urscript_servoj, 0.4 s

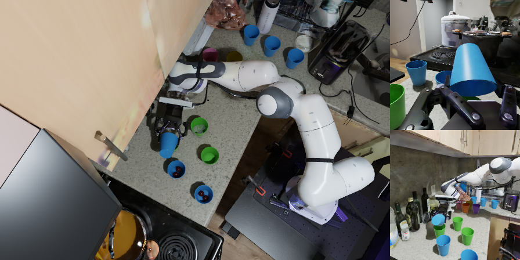R joints -30 70 38 -76 32 88 47, 568 202 139, -48 87 -10, 87 48 3, 78. Camera 285 389 1424, 17 -22 -96, -79 -61 0
servoj([-0.5232, 1.2203, 0.6556, -1.3188, 0.5498, 1.5295, 0.8239])
rq_move(28)

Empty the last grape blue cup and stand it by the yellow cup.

servoj([-0.5074, 1.3345, 0.6713, -1.1981, 0.5608, 1.4235, 0.8792])
rq_move(143)
